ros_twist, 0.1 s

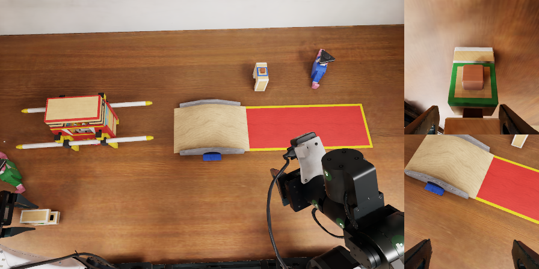R 215 -157 207, 62 26 -74, 38 -92 -1, 65. L 145 447 55, -2 -53 -85, 100 3 -3, 49. Camera 66 30 793, 36 -1 -93, -3 -100 0

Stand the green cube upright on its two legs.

right_twist: {linear: {x: 0.000, y: 0.000, z: 0.000}, angular: {x: 0.00, y: 0.00, z: 0.00}}
right_gripper: {position: 0.066}
left_twist: {linear: {x: 0.000, y: 0.003, z: 0.016}, angular: {x: 0.00, y: 0.00, z: 0.00}}
left_gripper: {position: 0.050}
